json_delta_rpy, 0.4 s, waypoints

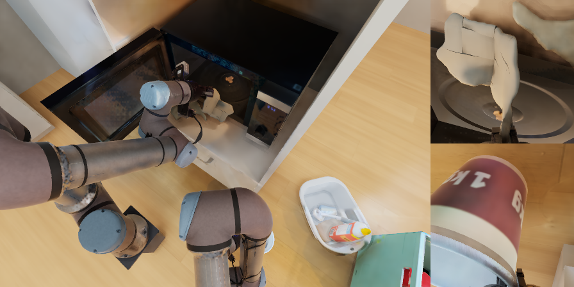R 332 -74 88, 73 -29 -62, 15 95 -27, 11. L 601 366 489, 81 -1 -59, -14 97 -20, 9. Camera 152 7 1094, 38 28 -88, 59 -81 0

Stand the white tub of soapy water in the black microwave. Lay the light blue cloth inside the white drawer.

{"right": {"position": {"x": -60.6, "y": 62.8, "z": 109.0}, "rotation": {"roll": 0.0, "pitch": 0.0, "yaw": 0.1}, "grip": 0.00}, "left": {"position": {"x": -111.4, "y": 28.0, "z": 104.3}, "rotation": {"roll": 7.3, "pitch": 9.7, "yaw": -3.6}, "grip": 0.00}}
